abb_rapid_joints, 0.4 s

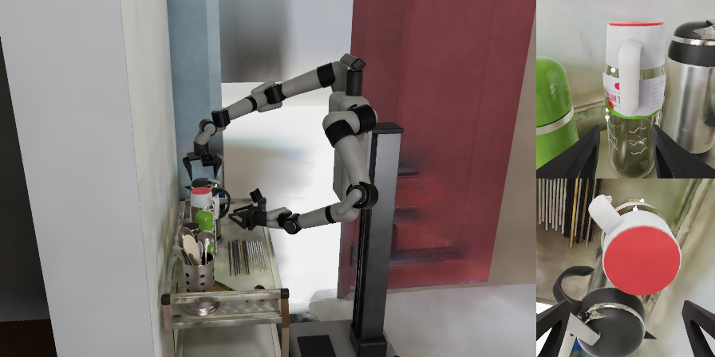R joints -70 6 -63 -62 -14 30 -81, 551 2 318, -1 0 -100, 97 24 -1, 89. L joints 9 48 -35 -108 21 -26 11, 443 98 197, 90 -45 -1, -45 -89 -1, 41. Camera 511 1793 957, -11 -93 -34, -99 11 0
T_ROB_R: MoveAbsJ [-69.6,6.3,-63.3,-62.4,-14.0,30.4,-81.3], vmax, fine, tool0;
T_ROB_R: g_MoveTo 89.4;
T_ROB_L: MoveAbsJ [9.0,47.8,-35.4,-107.8,20.9,-25.7,10.7], vmax, fine, tool0;
T_ROB_L: g_MoveTo 41.1;

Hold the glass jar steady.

T_ROB_R: MoveAbsJ [-69.2,5.4,-63.5,-61.6,-14.5,30.5,-80.5], vmax, fine, tool0;
T_ROB_L: MoveAbsJ [6.3,47.0,-34.5,-105.2,23.9,-25.5,2.3], vmax, fine, tool0;
T_ROB_L: g_MoveTo 42.3;
